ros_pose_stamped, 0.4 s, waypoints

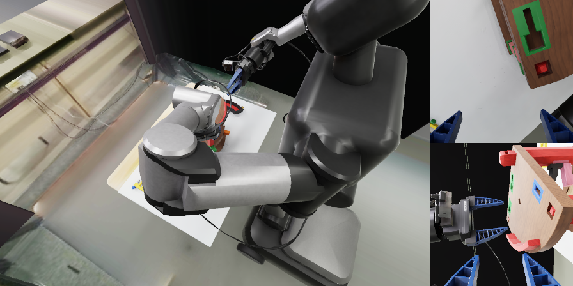R 352 -163 283, 14 97 -17, -4 -17 -98, 40. L 335 97 237, 7 -14 -99, -72 -69 5, 72. Camera 104 436 910, 24 -45 -86, -88 -47 0
right_pose: {position: {x: 0.3515, y: -0.1629, z: 0.2827}, orientation: {x: -0.764, y: 0.059, z: -0.043, w: 0.641}}
right_gripper: {position: 0.0399}
left_pose: {position: {x: 0.3350, y: 0.0968, z: 0.2374}, orientation: {x: 0.918, y: -0.389, z: 0.059, w: 0.054}}
left_gripper: {position: 0.0723}

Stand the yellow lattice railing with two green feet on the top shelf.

right_pose: {position: {x: 0.3516, y: -0.1631, z: 0.2827}, orientation: {x: -0.764, y: 0.059, z: -0.043, w: 0.641}}
right_gripper: {position: 0.0400}
left_pose: {position: {x: 0.3402, y: 0.2371, z: 0.1578}, orientation: {x: 0.986, y: -0.165, z: 0.019, w: 0.030}}
left_gripper: {position: 0.0726}
